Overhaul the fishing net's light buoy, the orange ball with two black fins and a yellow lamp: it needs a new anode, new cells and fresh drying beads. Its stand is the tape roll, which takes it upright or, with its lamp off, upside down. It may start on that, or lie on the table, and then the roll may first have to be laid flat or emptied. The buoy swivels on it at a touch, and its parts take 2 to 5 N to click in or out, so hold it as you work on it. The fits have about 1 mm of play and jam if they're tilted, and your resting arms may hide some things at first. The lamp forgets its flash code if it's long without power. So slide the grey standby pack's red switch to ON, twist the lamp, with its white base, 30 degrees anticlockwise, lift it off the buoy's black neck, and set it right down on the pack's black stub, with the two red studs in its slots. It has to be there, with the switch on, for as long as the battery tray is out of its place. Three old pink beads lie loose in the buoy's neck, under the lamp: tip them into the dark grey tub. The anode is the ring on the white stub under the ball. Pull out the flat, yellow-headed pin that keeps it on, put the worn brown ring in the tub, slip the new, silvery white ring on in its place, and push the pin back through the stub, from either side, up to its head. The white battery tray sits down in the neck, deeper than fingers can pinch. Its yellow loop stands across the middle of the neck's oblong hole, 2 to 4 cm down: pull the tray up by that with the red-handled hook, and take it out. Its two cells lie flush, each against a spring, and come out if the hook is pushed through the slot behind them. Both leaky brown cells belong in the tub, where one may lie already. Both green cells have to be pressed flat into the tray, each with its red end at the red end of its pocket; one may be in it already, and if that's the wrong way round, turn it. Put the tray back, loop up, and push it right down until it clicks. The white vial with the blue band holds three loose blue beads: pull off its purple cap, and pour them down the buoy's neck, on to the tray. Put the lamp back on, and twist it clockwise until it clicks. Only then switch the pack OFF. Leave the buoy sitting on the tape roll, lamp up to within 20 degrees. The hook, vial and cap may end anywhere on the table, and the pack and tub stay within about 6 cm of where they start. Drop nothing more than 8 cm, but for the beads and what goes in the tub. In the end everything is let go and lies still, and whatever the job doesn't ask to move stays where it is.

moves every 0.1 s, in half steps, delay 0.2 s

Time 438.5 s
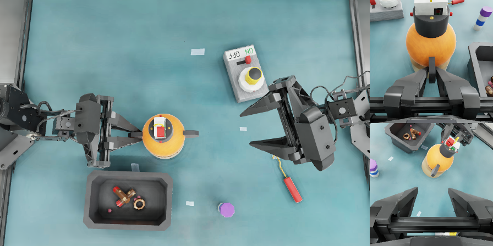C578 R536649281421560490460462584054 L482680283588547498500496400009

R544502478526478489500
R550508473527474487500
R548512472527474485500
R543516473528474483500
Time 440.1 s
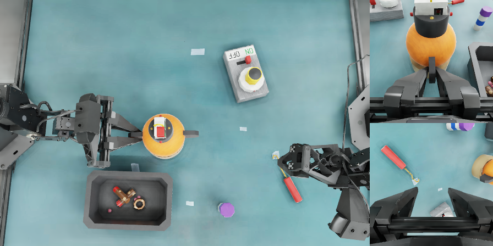C578 R562667263462592504408462507054 L482679283588547498500496400009

R513522477530474484500
R515522477530472484500
R513522479530474484500
R513522479530474484500
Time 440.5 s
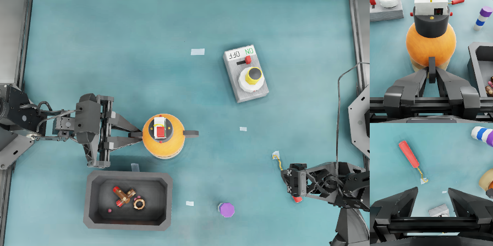C578 R565672260470594515405472488054 L482679283588547498500496400009

R513522479532474484500
R514522479531474486500
R514522481531476486500
R511524483527478487500
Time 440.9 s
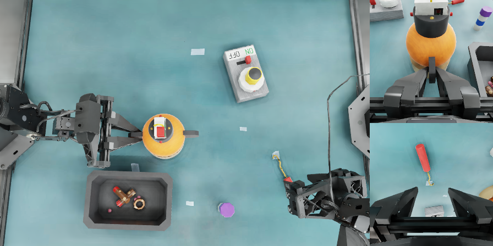C578 R569677257477593529406487469054 L482679283588547498500496400009

R508524486524482490500
R501514490516486494500
R498512493509492497500
R497512495504496499500
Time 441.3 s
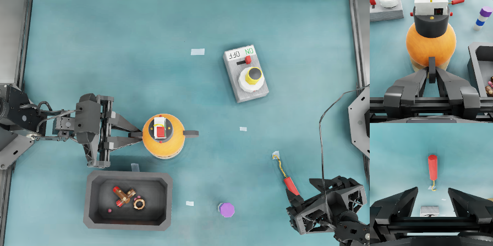C578 R571682254480590540409499458054 L482679283588547498500496400009

R497512497
R495510496
R496512499
R498512499502498501500
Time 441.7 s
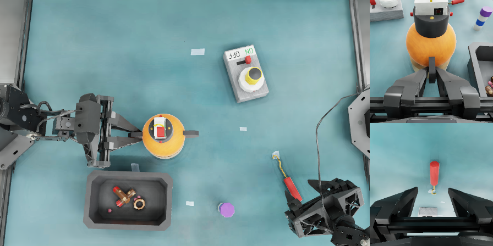C578 R571685254480589541410500456054 L482679283588547498500496400009

R498510501
R499504502
hold
R499498504
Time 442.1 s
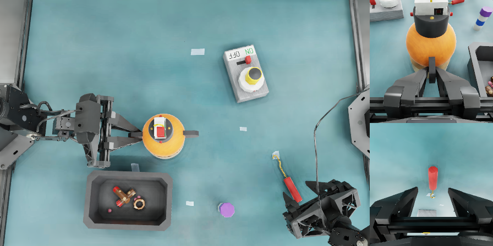C578 R571687253480589541410500456054 L482679283588547498500496400009

R499498504
R501496504
R499496504
R499496504
R501496504
R499496504
R499496504
R499496504
R499496504
R501496504
R499496504
R498496506
R501496504
R499496504
R500496506
R501496504
R499496504
R501496504
R499496504
R499496504
R501496504
R499496504
R498504506502498501488
R500512506502498501488
R500516506502498501494
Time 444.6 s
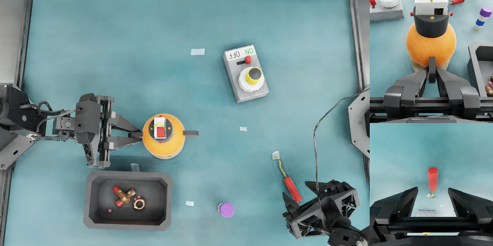C578 R571687253480589541411500455049 L482679283588547498500496400009

R500516506
R500510506
R500510506
R500510506
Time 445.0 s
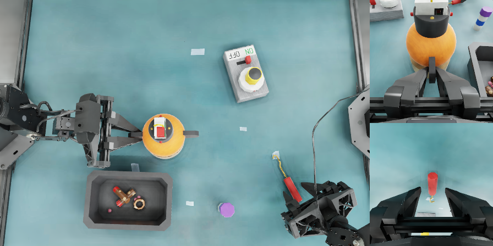C578 R571690253479589541411500455043 L482679283588547498500496400009

R502510507
R502510507
R502512507
R500510506
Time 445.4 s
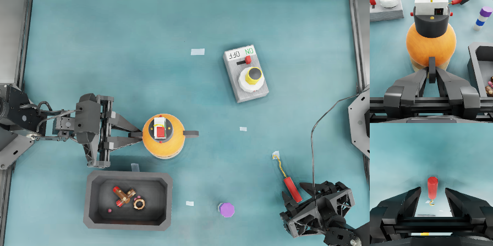C578 R571692253479589541411500455043 L482679283588547498500496400009

R500502506
R500498506
R500498506
R500498506
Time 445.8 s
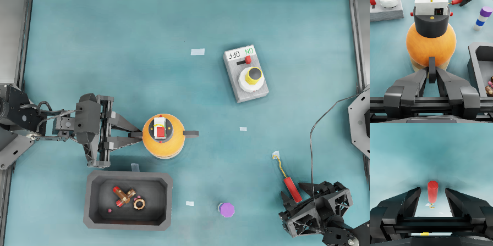C578 R571694253479589541411500454043 L482679283588547498500496400009

R500498506
R502498507
R500498506
R500498506
R500498506
R500496506
R500496506
R502498507
R500496506
R500496506
R501496504
R501496504
R501496504
R501496504
R501496504
R501498504
R501498504
R501496504
R501496504
R501496504
R501496504
R501496504500500500460
R501498504500502500460
R499496502500500500473
R501496502500500500486
R499496502500500500486
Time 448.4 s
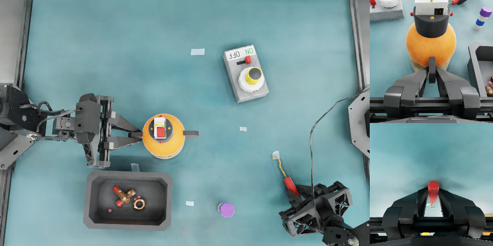C578 R571694253479589541411500454015 L482679283588547498500496400009

R499496504500502500486
R499496502
R499496502
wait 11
R491458503487508502490
R481420509472516502490
R475392514463522504490
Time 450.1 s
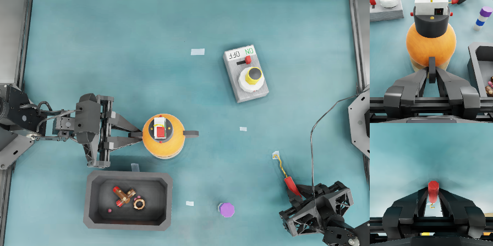C578 R571692253480590540410499456015 L482679283588547498500496400009

R475388515463524504490
R476388510463524504490
R474386505461524505490
R470384504459524505490
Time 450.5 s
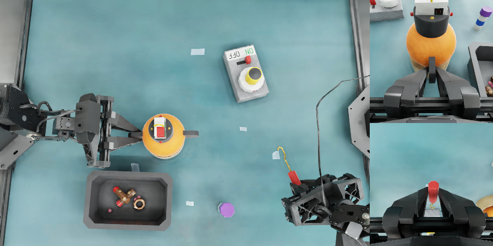C578 R566670256482596520405488472015 L482679283588547498500496400009

R469384505459524505490
R470382504461526505490
R470380502461524505490
R468384501459524505490
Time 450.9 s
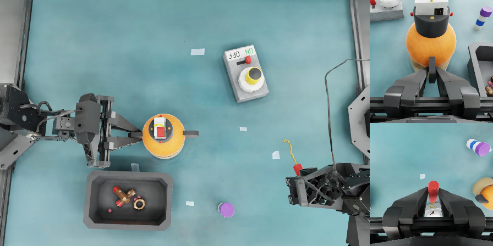C578 R562652258481598502403481488015 L482679283588547498500496400009

R465386504458524506490
R454398507460524507490
R445408509461522505490
R435430516461522505490
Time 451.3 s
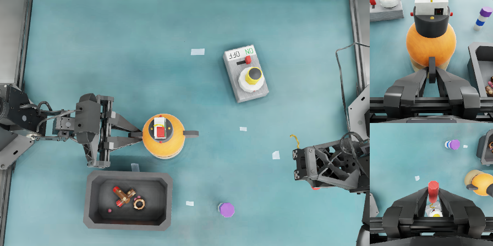C578 R557633259476596482403477507015 L482679283588547498500496400009

R427446520462522503490
R440466513472516502490
R433480514474514503490
R425488515472514502490
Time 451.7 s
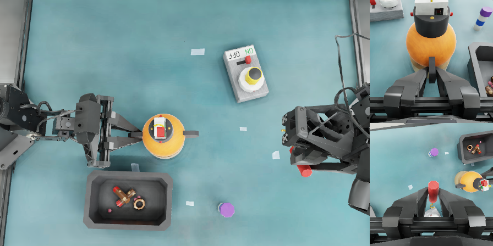C578 R547622264470589465406479525015 L482679283588547498500496400009

R421490520472516504490
R420492524472518504490
R414494523472518504490
R416496523472516504490
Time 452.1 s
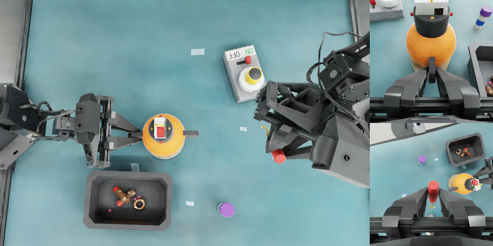C578 R537621268466583456408481535015 L482679283588547498500496400009

R413496526472516504490
R410494528469518505490
R415494527472518504490
R415492527471516506490
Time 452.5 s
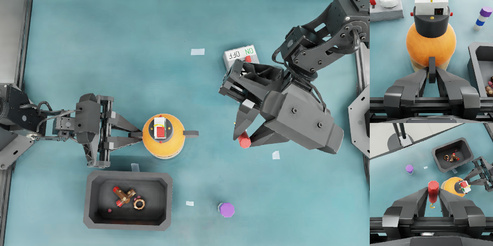C578 R522622273460574447413487548015 L482679283588547498500496400009

R412492528471516506490
R414492529471518506490
R416490529471518506490
R416490529471518506490
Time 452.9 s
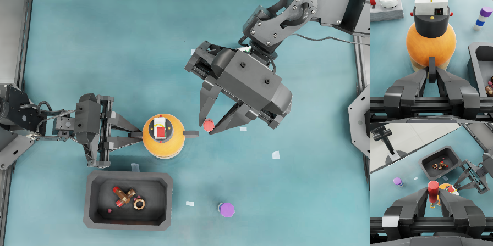C578 R509622279453565440419494558015 L482679283588547498500496400009

R421490529473516507490
R442490518482510505490
R452494515484508506490
R455496512484508506490
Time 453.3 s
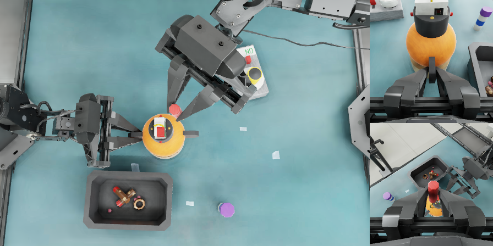C578 R499622283447557437423500564015 L482679283588547498500496400009

R456498514484510504490
R462496516486508504490
R472492510490506505490
R482496505494504505490
